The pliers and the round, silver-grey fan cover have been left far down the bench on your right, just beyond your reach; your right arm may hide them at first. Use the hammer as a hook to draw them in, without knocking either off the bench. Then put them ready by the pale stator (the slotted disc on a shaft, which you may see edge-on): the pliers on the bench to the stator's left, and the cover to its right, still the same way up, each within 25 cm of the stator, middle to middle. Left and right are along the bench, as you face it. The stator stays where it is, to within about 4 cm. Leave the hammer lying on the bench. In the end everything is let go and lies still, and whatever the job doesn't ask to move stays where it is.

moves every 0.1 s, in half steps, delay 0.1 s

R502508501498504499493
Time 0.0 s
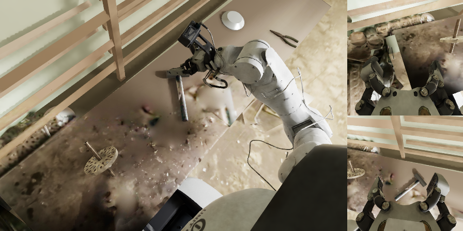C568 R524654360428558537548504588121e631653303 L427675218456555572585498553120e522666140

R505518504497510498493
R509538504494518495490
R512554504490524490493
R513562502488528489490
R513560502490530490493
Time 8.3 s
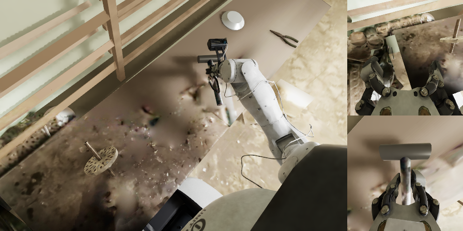C568 R573703382490584553598501517027e625666289 L427675218456555572585498553120e522666140

R559504501500500497490
R567504500
R582504503498500499490
R554506500e532480487
R557506500e535478486
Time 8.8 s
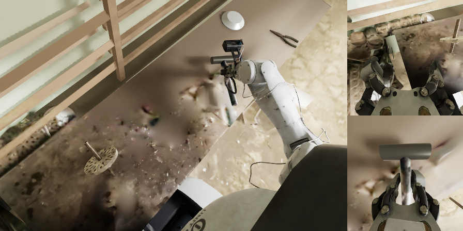C568 R587703383489585552598501519027e635662284 L427675218456555572585498553120e522666140

R570506499
R585506503500500497490
R557506500
R557508500
R566508501
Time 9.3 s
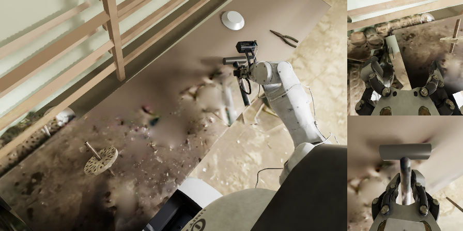C568 R601703383489584552598500520027e641659280 L427675218456555572585498553120e522666140

R583510502e526480482
R553508499e521482488
R550514500
R549520501498498499490
R557522500
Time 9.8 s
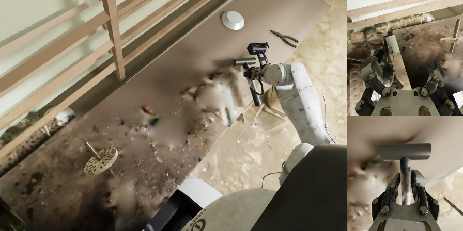C568 R615705384489584552598500521027e644656277 L427675218456555572585498553120e522666140

R542518496
R531518498
R523522499
R520522497
R515518496
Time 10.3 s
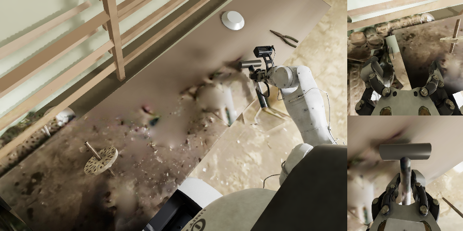C568 R623709385489585552598500520027e645656275 L427675218456555572585498553120e522666140

R512516497
R512514497
R510516497
R507516498
R505516496
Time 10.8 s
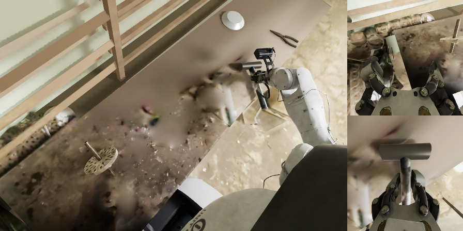C568 R625712385489585552598500520027e645656275 L427675218456555572585498553120e522666140

R504508498
R503504500
R501504498
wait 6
R503502500500500500529
R503500500500500500529
R501500498500500500524
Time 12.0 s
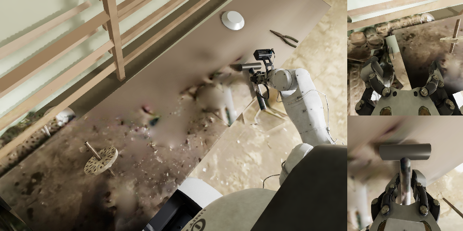C568 R625713385489584552598500520040e645656275 L427675218456555572585498553120e522666140

R501504496498500499506
R500504497
hold
hold
R503494490504500501500
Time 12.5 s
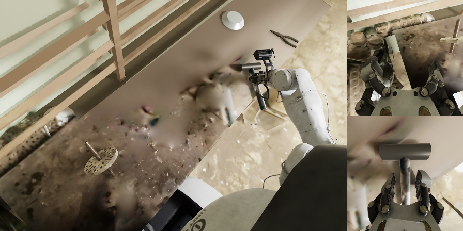C568 R625713385490585552598500520055e645656273 L427675218456555572585498553120e522666140

R505486479508500503500
R510482456516500505500
R514478441524500505500
R512488449515500503500
R512492449516502502500
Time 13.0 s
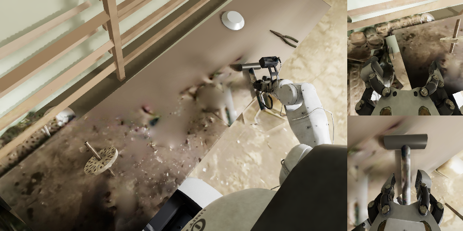C568 R627710376487577562598500521055e645657258 L427675218456555572585498553120e522666140

R514488441525500503500
R515498432521500505500
R517498443516502505500
R512496454515502503500
R510498463513502502500
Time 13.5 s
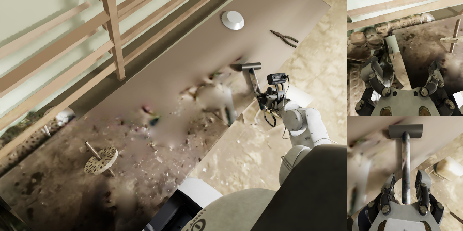C568 R629708363484564575598500521055e641656238 L427675218456555572585498553120e522666140

R508498469509500502500
R505498474506500502500
R504498481506500502500
R503498485506500502500
R504500488504502501500
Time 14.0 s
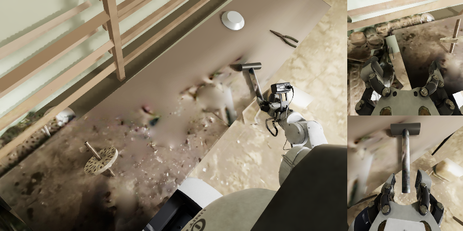C568 R631707356483558580598500521055e638653229 L427675218456555572585498553120e522666140

R502500487504502501500
R499498487504500501500
R502500487504500501500
R502500491
R501500496
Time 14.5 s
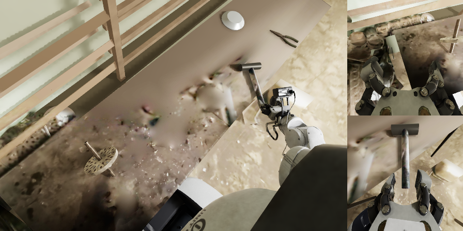C568 R632707353483555582598500520055e636652225 L427675218456555572585498553120e522666140

R498500499
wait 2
R500506500502498501495
R499512502502498501495
R502526501500500500493
R498532503
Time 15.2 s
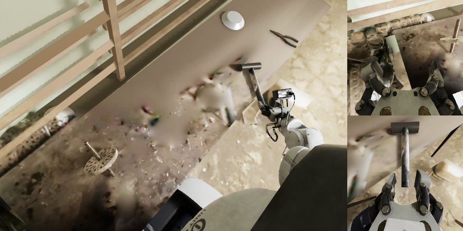C568 R632709353483554582598500521050e636653225 L427675218456555572585498553120e522666140

R497532500
R497528500
R499520502
R498512503
R498506503500498500460
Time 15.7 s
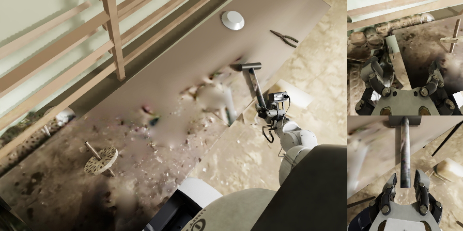C568 R632715353483554582598500521047e635654226 L427675218456555572585498553120e522666140

R499502502500498500460
R500500500500500500467
R500500500500500500474
R500500500500500500474
R500500500500500500474
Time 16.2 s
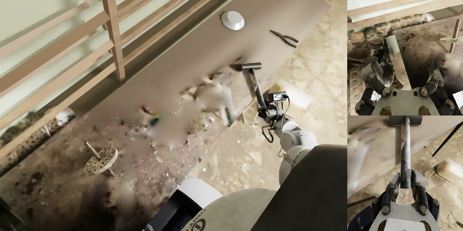C568 R631715353482554582598500521027e635654227 L427675218456555572585498553120e522666140

R500494500496500499490
R500488500491500498490
R500474503488500496490
R500462503484500495490
R500464503488500496490
R502472504492498497490
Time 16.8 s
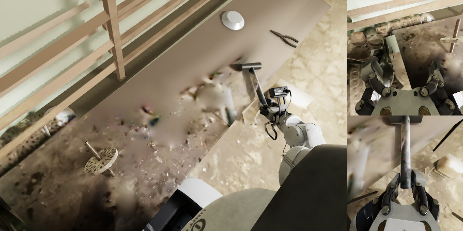C568 R631711352484563576598500521027e638653228 L427675218456555572585498553120e522666140

R500486503
R500492503
R500496503
R500496503
R500496503
R499496502
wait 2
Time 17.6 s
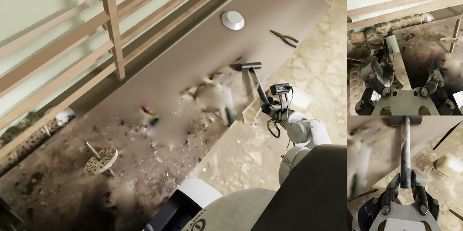C568 R631709353484566574598500522027e640652229 L427675218456555572585498553120e522666140

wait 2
R496496509498502499490
R491494518497504500490
R480490540496506499490
R474486555493510500490
R469482566494514501490
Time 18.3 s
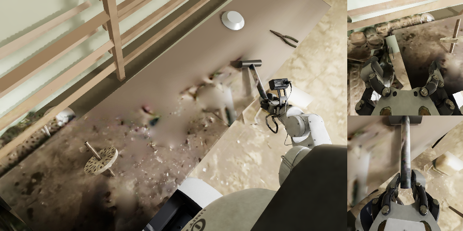C568 R630707358488569572599500517027e641654235 L427675218456555572585498553120e522666140

R469482572494516501490
R476488559494514501490
R480490560497518500490
R486494567497526500490
R485492561497522500490
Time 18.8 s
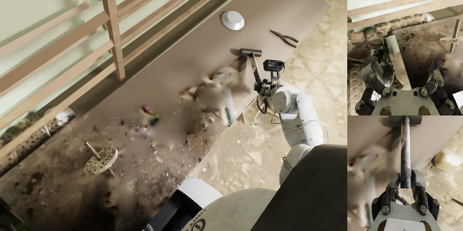C568 R625704373501572569600500499027e640661253 L427675218456555572585498553120e522666140

R484492563496520502490
R486494569496524502490
R488494563499522502490
R491494563499518502490
R497496568497516500490
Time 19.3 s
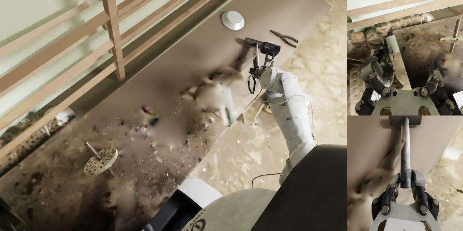C568 R623702389514574565598500479027e636664273 L427675218456555572585498553120e522666140

R501494563497514500490
R505498564498508499490
R512500568500506500490
R513500567
R516498566
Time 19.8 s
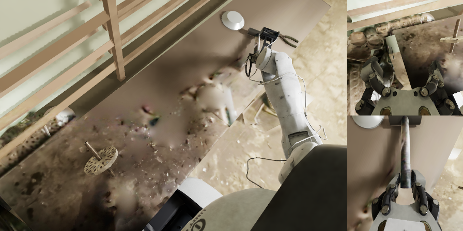C568 R625702405520575563595500470027e631662290 L427675218456555572585498553120e522666140

R517500567
R518498563
R512500538
R509500532
R508502533
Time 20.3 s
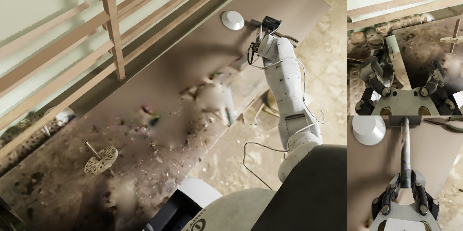C568 R629702419520575563595500470027e627657301 L427675218456555572585498553120e522666140

R506500532
R505498526
R505500521
R505500516
R502500514
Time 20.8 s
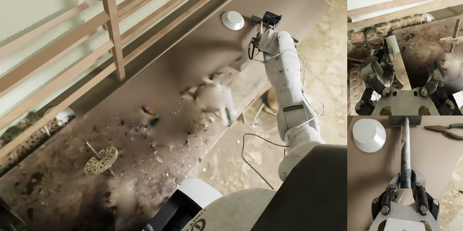C568 R630702425520575563595500470027e624654307 L427675218456555572585498553120e522666140

R502500514
R502500514
R503500512
R503500510
R501500506
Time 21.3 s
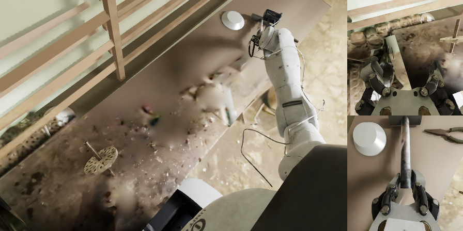C568 R631702428520575563595500470027e623652310 L427675218456555572585498553120e522666140

hold
hold
hold
R510500500498502499490
R518500499498504499490
R539500494500508500490
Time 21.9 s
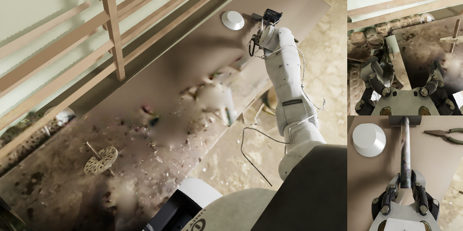C568 R632702429520575563595500469027e623652311 L427675218456555572585498553120e522666140

R557500490500512500490
R572502486500514500490
R576502484500514500490
R554502488498510499490
R555502486498508499490
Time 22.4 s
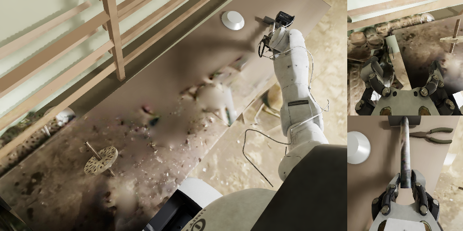C568 R646701426526575560592501460027e626651310 L427675218456555572585498553120e522666140

R565502483500510500490
R551502485498508499490
R542502484498508499490
R550502480500510500490
R542502474500514500490
